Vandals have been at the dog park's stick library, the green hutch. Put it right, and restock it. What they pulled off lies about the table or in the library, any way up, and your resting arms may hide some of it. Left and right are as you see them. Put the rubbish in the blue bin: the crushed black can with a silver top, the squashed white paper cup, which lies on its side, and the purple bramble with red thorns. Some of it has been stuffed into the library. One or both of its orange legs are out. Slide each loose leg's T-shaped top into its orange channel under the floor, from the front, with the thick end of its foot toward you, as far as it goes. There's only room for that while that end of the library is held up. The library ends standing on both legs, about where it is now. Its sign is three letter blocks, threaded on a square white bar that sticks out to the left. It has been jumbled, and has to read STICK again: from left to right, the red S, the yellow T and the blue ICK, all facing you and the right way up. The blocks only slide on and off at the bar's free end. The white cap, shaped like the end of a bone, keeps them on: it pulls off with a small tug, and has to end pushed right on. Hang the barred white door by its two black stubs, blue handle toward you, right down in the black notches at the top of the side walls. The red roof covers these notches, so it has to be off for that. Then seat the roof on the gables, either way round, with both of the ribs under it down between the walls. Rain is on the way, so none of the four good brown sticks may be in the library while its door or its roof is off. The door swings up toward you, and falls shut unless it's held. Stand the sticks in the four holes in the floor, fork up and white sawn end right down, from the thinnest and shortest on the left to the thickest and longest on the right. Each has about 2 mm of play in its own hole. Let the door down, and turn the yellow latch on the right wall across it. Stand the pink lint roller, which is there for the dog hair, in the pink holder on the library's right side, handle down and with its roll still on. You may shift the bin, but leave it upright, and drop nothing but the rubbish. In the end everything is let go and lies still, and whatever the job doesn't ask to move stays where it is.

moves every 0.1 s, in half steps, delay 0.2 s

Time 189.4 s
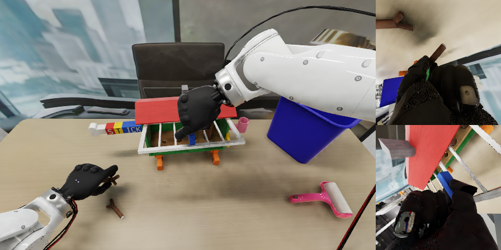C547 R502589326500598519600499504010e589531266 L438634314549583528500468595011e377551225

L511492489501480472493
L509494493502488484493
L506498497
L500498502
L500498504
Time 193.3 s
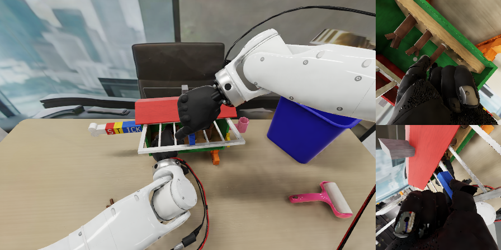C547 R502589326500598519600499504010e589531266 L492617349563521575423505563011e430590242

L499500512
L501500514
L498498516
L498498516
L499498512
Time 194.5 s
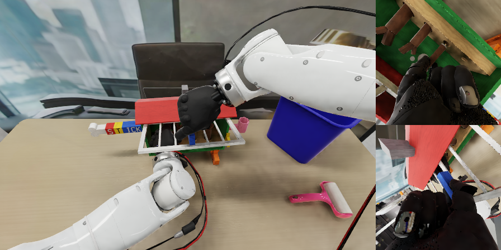C547 R502589326500598519600499504010e589531266 L492617354563520575423505563011e432588245

L500508500
L502508498
L502508498
L502510498
L502510498
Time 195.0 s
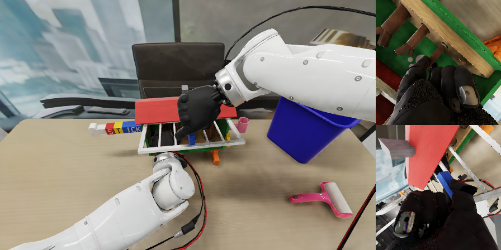C547 R502589326500598519600499504010e589531266 L491619355562520575422505563011e433588245

L502512498
L500516498
L500514496
L500514496
L502516498
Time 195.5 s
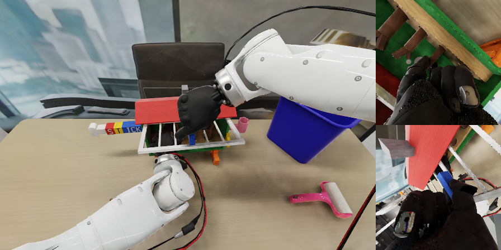C547 R502589326500598519600499504010e589531266 L491621355563520575422505563011e434588245

L502514498
L500510498
L500508498
L500510496
L500510496
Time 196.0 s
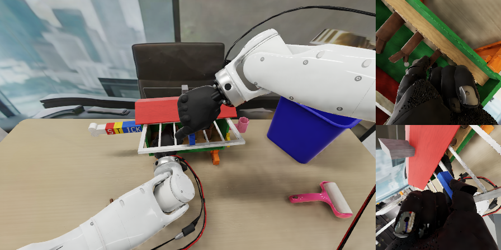C547 R502589326500598519600499504010e589531266 L492623355563520575423505563011e435589245

L500506498
L500504498
L500504498
L500504498
L500504498
L500504498
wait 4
L500502498500500500514
L500502498500500500510
hold
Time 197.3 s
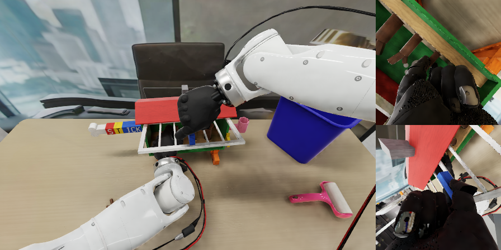C547 R502589326500598519600499504010e589531266 L491624354563520575423505563011e435589245

L502496502
L502494502
L500494502
L500496502500500500511
L498498502500500500511
L498498502500500500506
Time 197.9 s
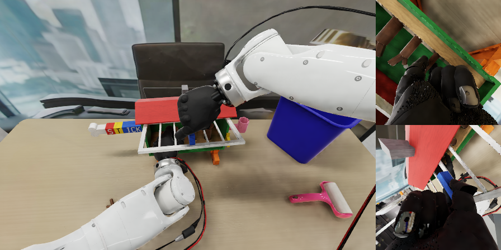C547 R502589326500598519600499504010e589531266 L492625354563521575423505563020e435589245

hold
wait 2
L484484480
L468468461
L461464452
L463464450
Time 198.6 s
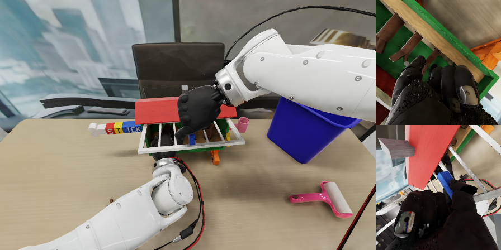C547 R502589326500598519600499504010e589531266 L488621351562521575422504563025e431589243

L479478468
L495494487
hold
hold
hold
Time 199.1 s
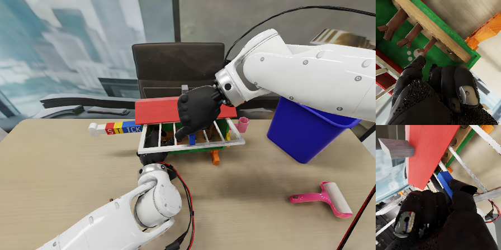C547 R502589326500598519600499504010e589531266 L483617345563521575423505563025e419589238

L498500484499510514500
L495496469497518526500
L490496463499522530500
L490496463499524530500
L484504460499524530510
L482504460499524530510
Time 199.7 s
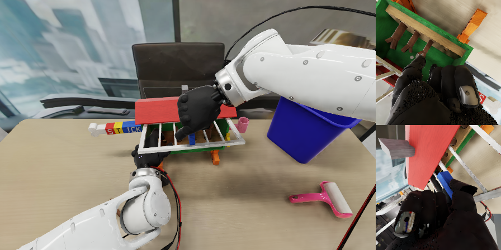C547 R502589326500598519600499504010e589531266 L481617338567535565433491574025e410584238

L476510457497524532505
L472510457499524532500
L470514457499524530500
L468518457497524530500
L464518458497524530500
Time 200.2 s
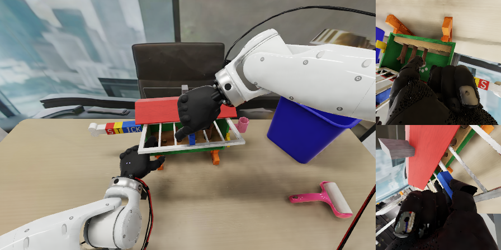C547 R502589326500598519600499504010e589531266 L475619327567555550455477586033e395572237

L464518458497524530500
L462522458497524532500
L460522460499522532500
L458524462499522530500
L460524460497524530500
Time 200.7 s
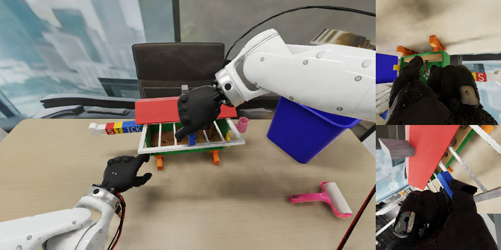C547 R502589326500598519600499504010e589531266 L465624317558574535482469593033e384559234

L458524462497522530500
L459524464497522530500
L461524466497522532500
L461522468497522530500
L463522470497522530500
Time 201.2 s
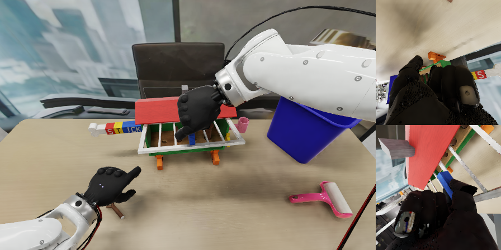C547 R502589326500598519600499504010e589531266 L455631307541589523511470595033e378550229

L463522472499522530500
L468518475499522530500
L472518477497520528500
L483510486498512516500
L485508490498512516500
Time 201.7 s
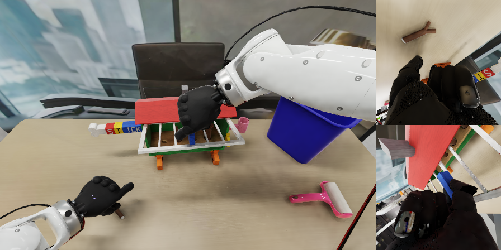C547 R502589326500598519600499504010e589531266 L447636300519597515538479590033e376544226

L485510488498514520500
L487506491498512518500
L493504493499508510500
L492504495499510512500
L489508493498514520500
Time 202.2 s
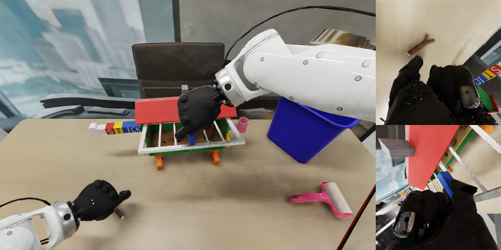C547 R502589326501598519600499504010e589531266 L444638297508599512549486586033e375542225

L489506493500514520500
L493504493500518524500
L494504495497522528500
L500498500498514516500
L502496502
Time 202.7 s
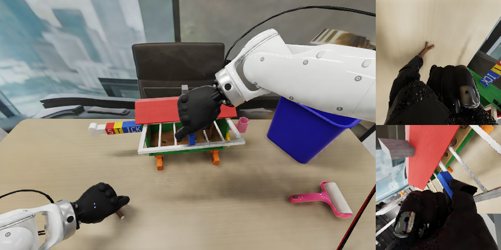C547 R502589326501598519600499504010e589531266 L441640295488599511563499577033e375541226

hold
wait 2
L498508500
L498514500
L498516500
L498516500
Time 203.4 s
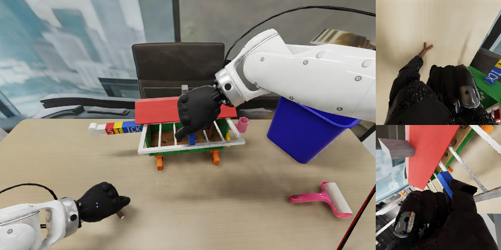C547 R502589326501598519600499504010e589531266 L441640296487598511565500576033e375542227

L498516500
L498518500
L498518500
L498516500
L498516500
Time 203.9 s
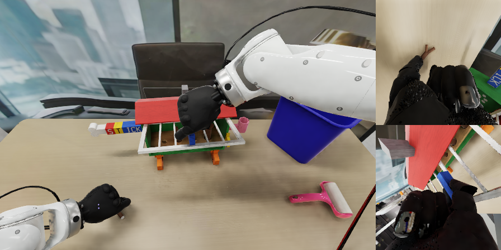C547 R502589326501598519600499504010e589531266 L441644296487598511565500576033e376543228

L500514498
L500514498
L500514500
L498512500
L498514500
